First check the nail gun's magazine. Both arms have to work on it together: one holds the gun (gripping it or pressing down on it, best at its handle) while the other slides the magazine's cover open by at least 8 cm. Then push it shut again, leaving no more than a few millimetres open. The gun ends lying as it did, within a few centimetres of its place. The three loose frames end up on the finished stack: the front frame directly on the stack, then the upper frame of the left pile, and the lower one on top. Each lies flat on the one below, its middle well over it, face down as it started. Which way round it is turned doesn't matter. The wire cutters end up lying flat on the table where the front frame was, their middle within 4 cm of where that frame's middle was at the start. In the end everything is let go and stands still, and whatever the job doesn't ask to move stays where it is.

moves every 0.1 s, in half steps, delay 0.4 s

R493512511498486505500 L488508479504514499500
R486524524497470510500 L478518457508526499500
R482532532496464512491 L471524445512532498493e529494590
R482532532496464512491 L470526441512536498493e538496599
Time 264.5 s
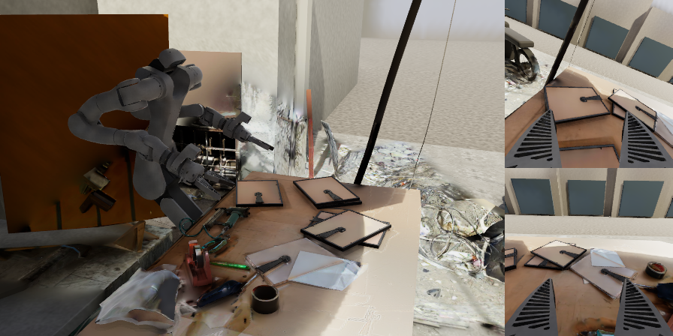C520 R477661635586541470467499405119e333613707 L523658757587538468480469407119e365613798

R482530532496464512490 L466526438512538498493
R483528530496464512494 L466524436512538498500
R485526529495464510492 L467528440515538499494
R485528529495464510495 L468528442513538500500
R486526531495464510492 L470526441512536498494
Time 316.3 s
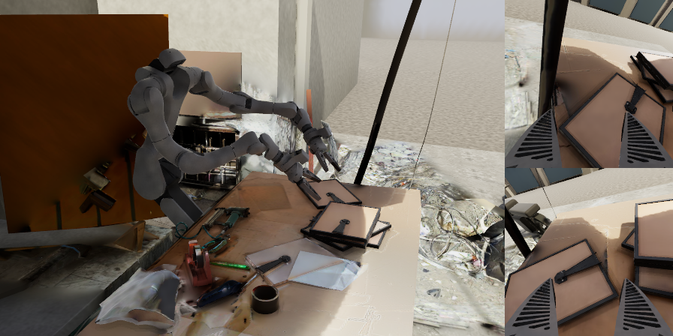C520 R575693714575565508487527405118e432645687 L602692774545565439438474426118e483607830

R501518502 L496518500501498502500
R500536504500498500500 L491536499
R498546501 L489546498501496502500
R497544499498498501500 L489544500
R496536500 L492534496
R496532500 L496530500
R497524503 L497520497
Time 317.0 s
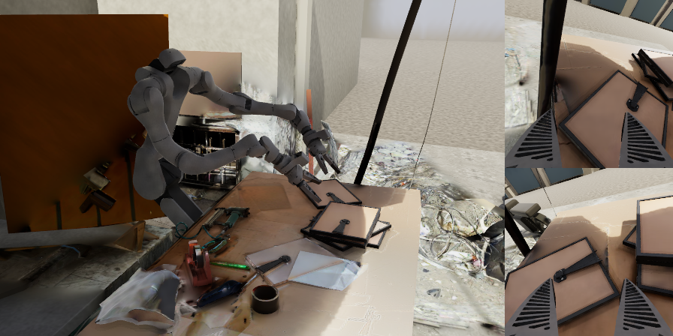C520 R575697715575565509488528405118e432645686 L601696774546565440439474425118e483609829

R498518505 L498510494
R502508512 L496504489
R506502521 L493502481
R507496525 L488498479
R505494524e511494500 L485496482
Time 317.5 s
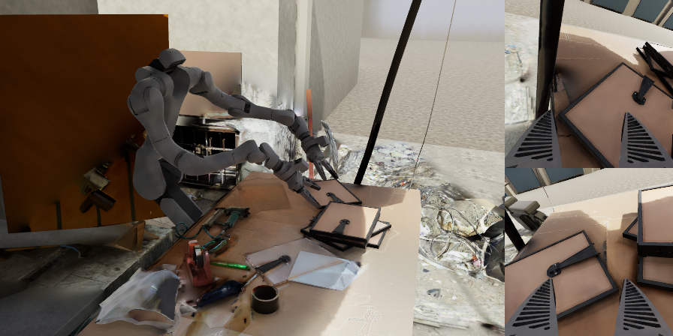C520 R575703714575565509488527404118e431646685 L599703774546566440440474425118e482612828

R502492529e508496499 L481494477
R505488530 L478492468
R501490532 L480494469495502504500
R500490534504494499500 L483494472495502504500
R502480533506494498500 L487482471492504503500
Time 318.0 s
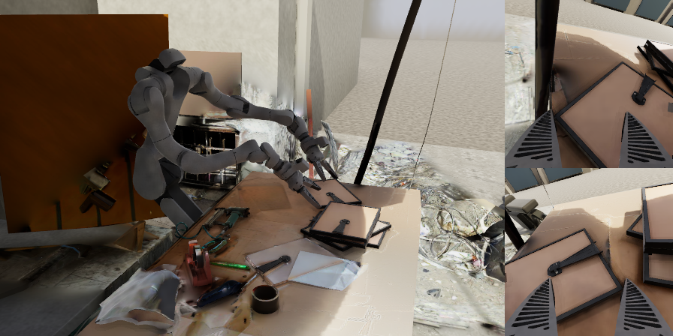C520 R576704717575566507487526404120e433645687 L599704773547567442440476424118e481612829

R501470532506494498500 L488472468492504501500
R498458530504496500500 L488456468490504502500
R498450530506496500500 L486450467491504503500
R502462533506494498500 L485468471492504503500
R501480532506494500500 L485486471494504502500
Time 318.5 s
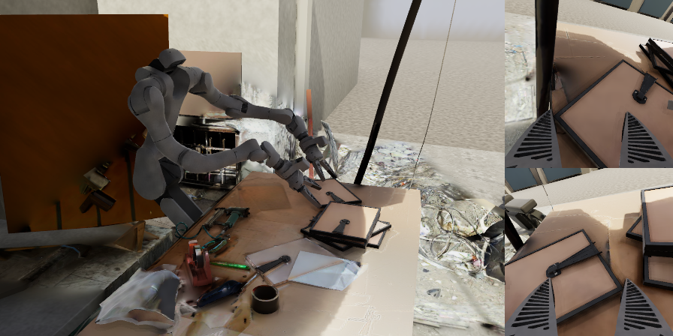C520 R577703717575566506487524404121e434644687 L598703773548568444441478422119e479612831

R499490532506496500500 L485494469492504503500
R501490532506496500500 L486490469492504503500
R499490532506496498500 L486490469492504503500
R498490530506494498500 L486490469491504503500
R498490530506494498500 L488488468490504502500
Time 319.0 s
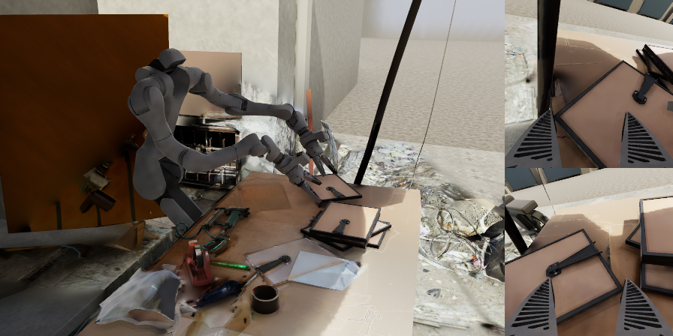C520 R577697717575566506486524404121e434644687 L598697773548568444441477422119e478610832

R498494530506494500500 L486490469492506501500
R497496531506496500500 L486490469492506503500
R497496531506496500500 L486492469492504503500
R497494533506494500500 L486492469492504503500
R497494533506494500500 L486492469492504503500
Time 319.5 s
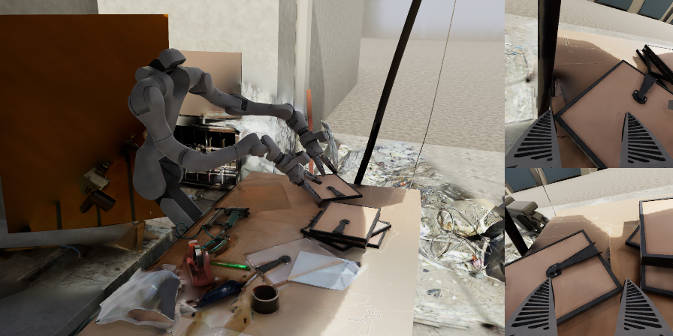C520 R577697717575566506486524404121e434644687 L598697773548568444442477422119e478610832

R497494531506496500500 L486492469492504503500
R498466529506496500500 L487462464492504501500
R497436527506494500500 L486434462492504501500
R499406520506494500500 L486410456492506503500
R502390510506494498500 L485398448493506505500
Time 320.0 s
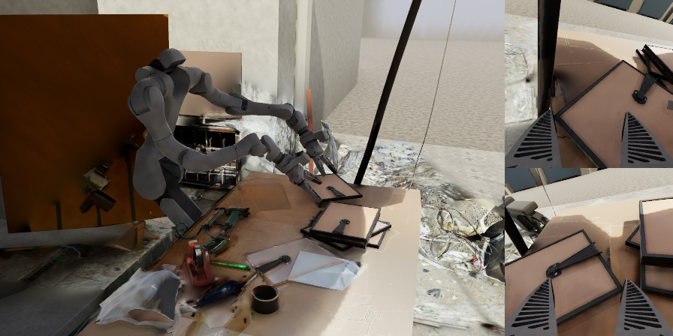C520 R577697717575566506486524404121e435643687 L598697773548568444442477422119e478610833

R504414492505494496500 L490420427494504502500
R501450474506494498500 L490452408494506500500
R499472462504496500500e507498489 L484468399490508502500
R498482460e505500485 L485478395491506503500
R499492462504494499500 L485488397492506503500
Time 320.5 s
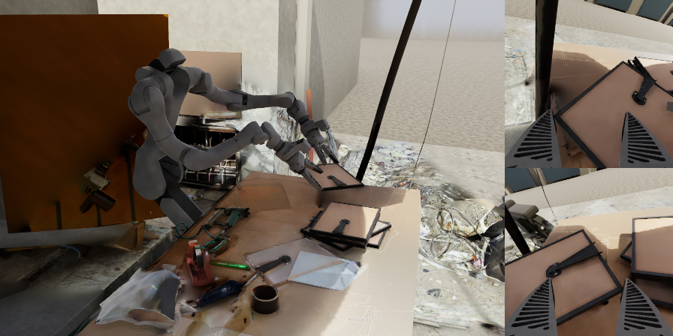C520 R577680713575566506486525404121e438642687 L598680769548568444442477422119e478606834

R497500456504494499500 L483490391492506503500
R498498454504494500500 L483490391491506503500
R500496453504496500500 L483488389491508503500
R501494455504496499500 L483488391492508503500
R501496455504494499500 L486488392492506501500
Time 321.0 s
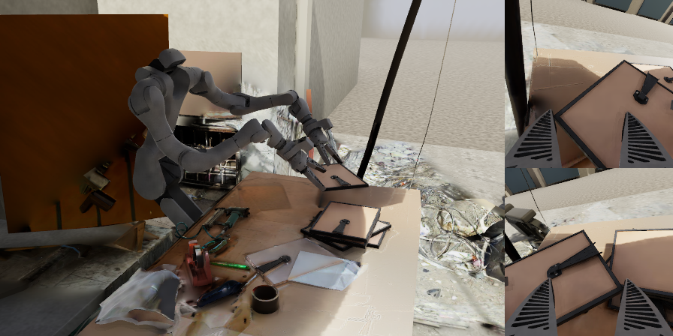C520 R577675696575566505485525404121e439642681 L599676752548568444442478422119e482610829

R501496455504494499500 L483490391492506501500
R500496453504496499500 L482492392492508503500e527508462
R499496456506496500500 L482490394492508503500e529500462
R500496460506494500500 L487482396491506503500
R501498457504494500500e499492439 L486484392491506503500
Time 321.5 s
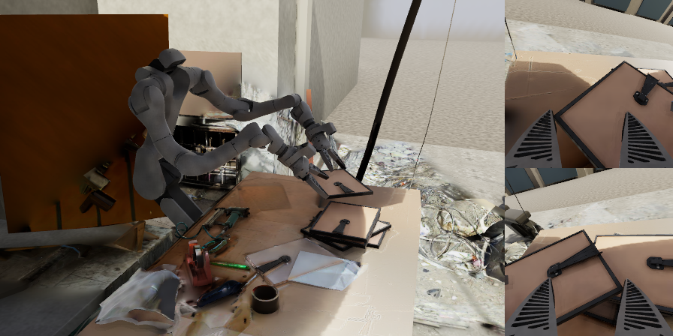C520 R577676678575566505485524404121e440642671 L600677733548567444441477422119e488616820

R500500453504494500500e496490436 L482488392492506503500
R503496450504496499500 L479490391492508503500
R502496452506496498500 L480492392492508503500e524498455
R504494454506496498500 L482490394492506503500
R504494452506496498500 L484482393491506503500
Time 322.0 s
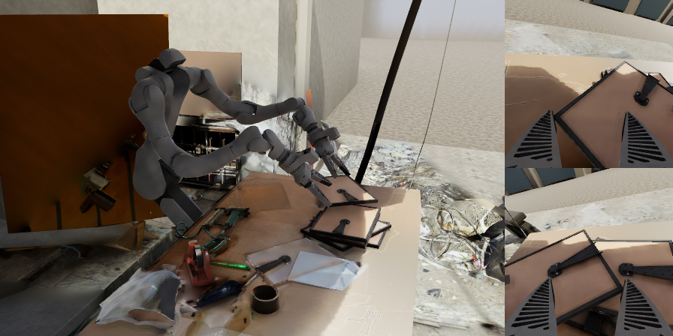C520 R577676659575566505484524404121e440641658 L601677715547567444441477423119e494618810

R505492449e495480446 L481484390491508503500
R505494449e493478447 L481488390492508501500
R504498454 L483490395492506501500
R504500464 L482490404492506503500
R504498488 L481488426492506503500
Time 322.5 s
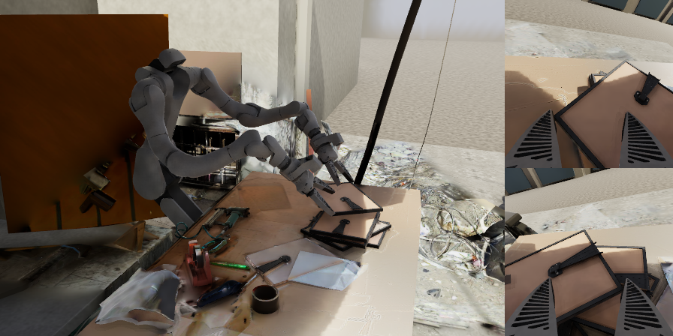C520 R577677641575566505484525404121e439638646 L601678696547568443440477423119e499618798

R504504499 L482494439492506503500
R504514505 L481504443492506503500
R503516503 L479506444492506503500
R503510509 L479500450492506503500
R504508516 L480498456492506503500
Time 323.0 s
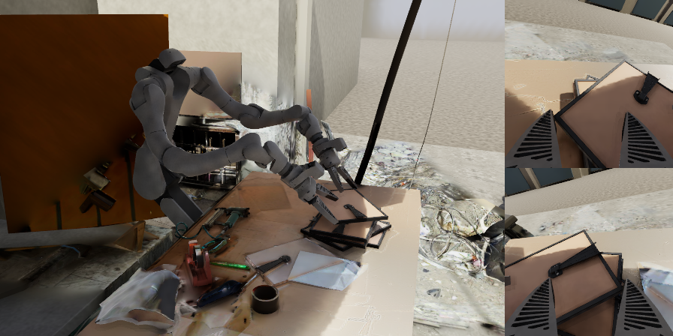C520 R577677626575566504484525404121e437634637 L601679681546567442439477424119e503617787

R505508519 L479500461492506503500
R503510520 L479500461494506502500
R504508522 L480498463494506502500
R504508522 L478498463492504503500
R504508522 L478498463492504503500
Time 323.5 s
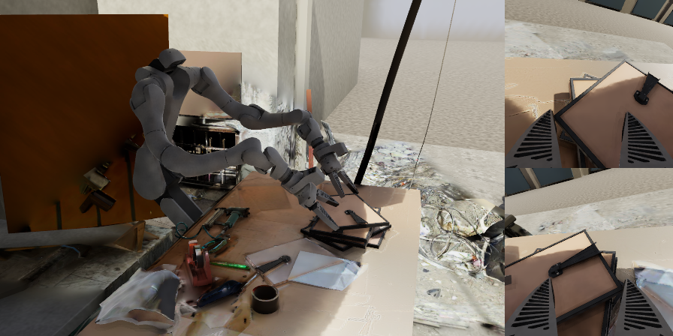C520 R577681622575566505484525404121e437633635 L602683677546567442439477424119e503617784

R505508524 L479500465493506505500e502496495
R504504528 L479498467493506505500e505494496
R504500528 L476496470493506505500
R504498528 L474496471495506504500
R502498529 L473496472495506504500
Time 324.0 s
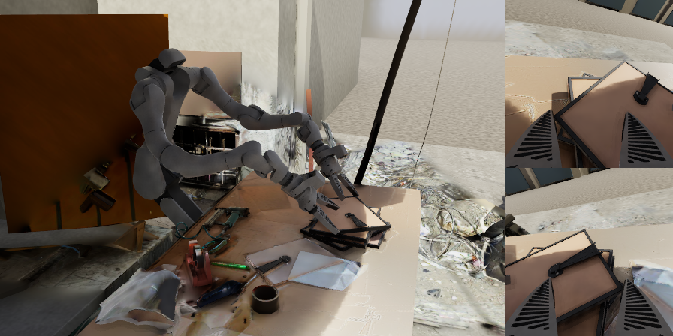C520 R577684620575566504484525404121e436633635 L602685675547567442439477424119e503618783

R502498529 L473498472493506505500
R505498530 L473498474493506505500
R505498530 L475496473495504504500
R503498531 L475498473495504504500
R504498528 L473498472493506505500
R504498528 L473496472493506505500
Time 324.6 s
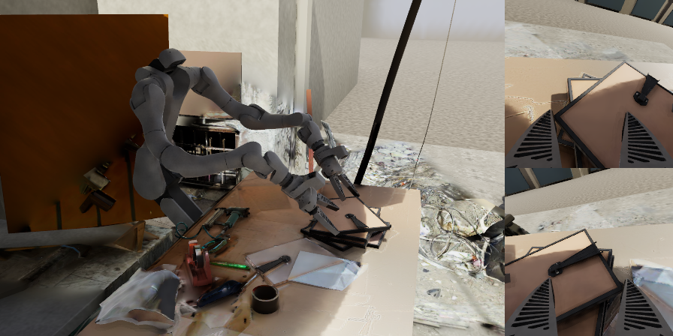C520 R577684620575566504484525404121e436633634 L602685675547567442439477424119e504617782

R504498528 L473496472494506507500
R504498528 L473498472496506506500
R504498528 L473498472495506504500
R504498528 L473498472495506504500
R505496530 L475498473495506504500
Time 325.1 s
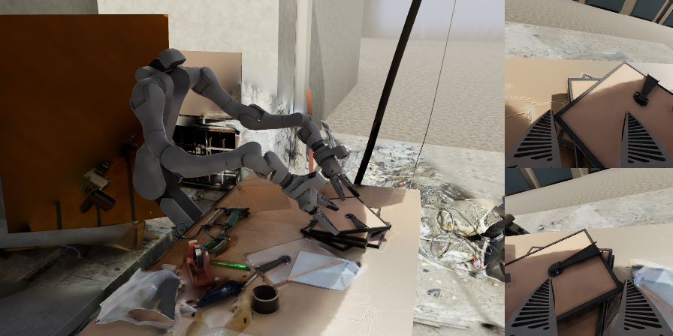C520 R577684620575566504484525404121e436633634 L602685675547566442439477424119e504617783

R505496530 L475498473493506505500
R502500518 L482500481493506505500
R500504506 L490504491495504504500
R497502497 L494504500497504503500
R494500489 L497504510
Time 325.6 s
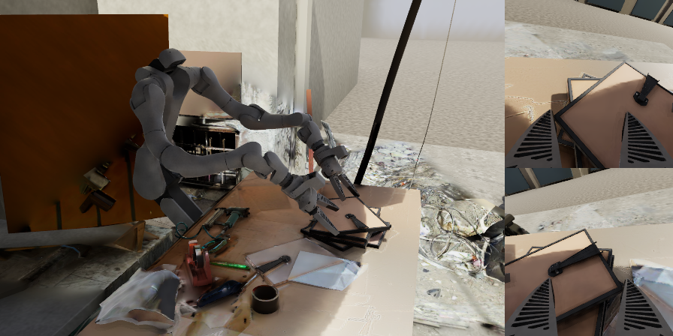C520 R577684620575566504484525404121e436633634 L602685675547567442439477424119e504617783

R494484485 L501488515
R491470482 L506468517
R484450478 L485450512
R477442472 L468446512
R461454463494502500500 L444468499501508502500
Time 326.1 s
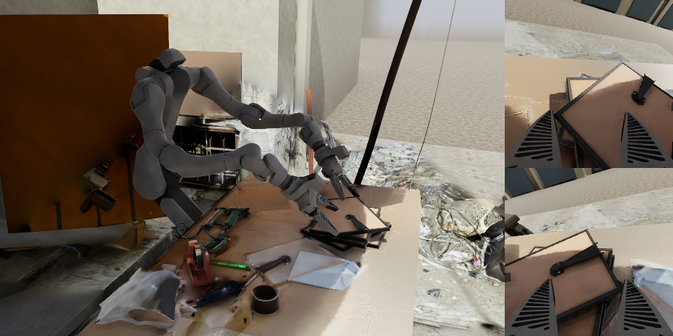C520 R577684619576565508487527405120e435632632 L602685676544566439438474426118e504616784

R448466457490500497500 L433484486503514501500
R439484461489498500500 L434486484504514499500
R458498473494500500500 L458490490502508499500
R455500472494500500500 L456498484502510499500
R446494462491498499500e437496468 L442502476501516497500e499494515
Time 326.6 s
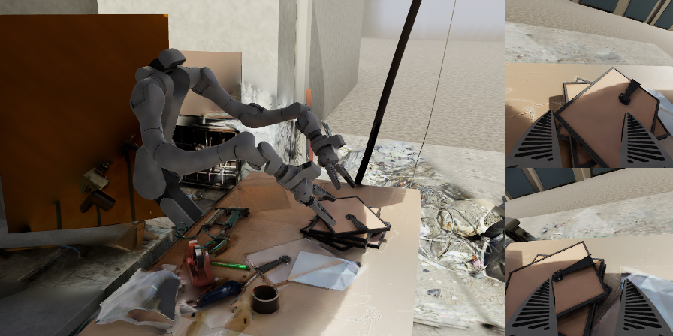C520 R571671612577564506486525404120e432630627 L596674677543566438435474428118e503617789

R437494457489498498500e425492464 L431504468501520497500e502490516
R455498465491500499500 L463500486501512497500
R455500470491500499500 L458496479502512499500
R446492464490498497500 L445496471501516497500
R435496458489498498500 L432498465501518497500
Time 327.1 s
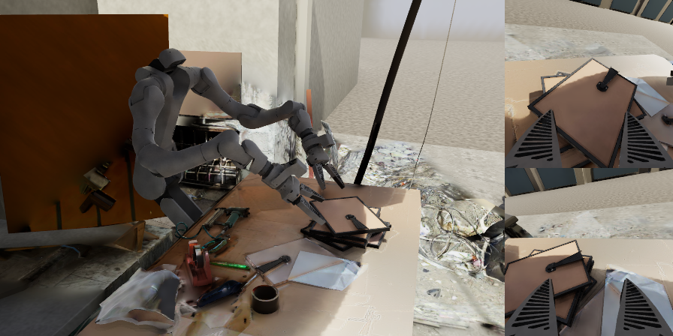C520 R559667604578562502488518402120e419630621 L582673671536566434426477436118e502618791

R453504470492500501500 L456502480504512499500
R454506472492498501500 L453506481504514499500e508482505
R446494462490498497500 L441502473503518497500e511480507
R437496455489498498500 L443494472500518496500
R456510478494498500500 L463492480499510498500
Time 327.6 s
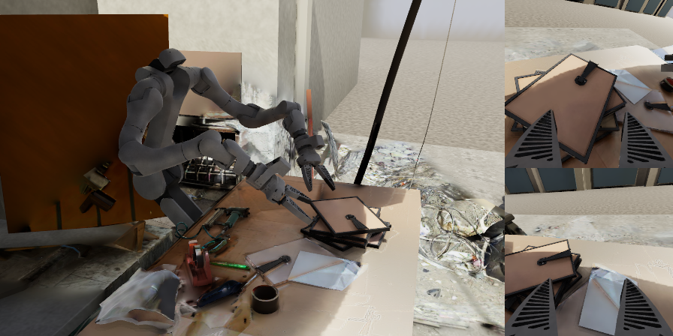C520 R548663595580560497489510401120e404627615 L570672665529566431418480446118e502617793

R467514486496500501500 L461500480501512497500
R470502483496500500500 L443506472503518497500e509486497
R468500478494500500500 L433506469502520495500
R478506487 L465494481499510496500
R489508498 L461502482501512497494
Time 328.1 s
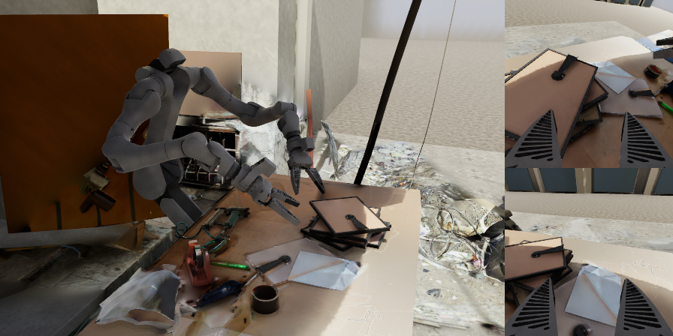C520 R537661587582558494491503400120e391624613 L557673659521567429412482457118e503615793

R496504500 L444512476503518497494e509486490
L434510471501520497500
L468498482499512498500
L463504482501512497493
L446512475502518495493
